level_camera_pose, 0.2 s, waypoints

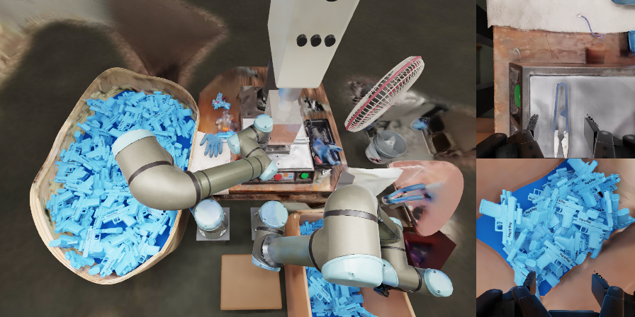R 633 1049 -47, 0 100 0, 65 0 76, 67. L 111 966 498, 0 100 0, -2 0 100, 55. Camera 1082, 2 89 46, 100 -2 0
R658762238500600500565500576067 L528741374500600500498500600055

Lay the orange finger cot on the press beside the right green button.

R658762238500600500564500577067 L519732382502600503477498597055
